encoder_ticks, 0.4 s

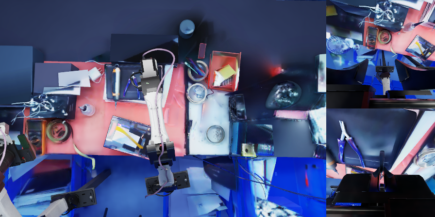R joints -1 125 116 -71 -1 1, 433 -236 107, 18 2 -98, -3 -100 -2, 9. L joints 11 86 111 -87 5 9, 280 275 305, 47 1 -88, 2 -100 0, 87. Camera 269 -254 1273, 7 -1 -100, -18 -98 0
2033,3473,3372,1243,2037,2057,9,2174,3028,3309,1060,2104,2149,87

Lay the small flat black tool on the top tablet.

2028,3477,3350,1296,2056,2073,0,2174,3028,3309,1060,2104,2149,87
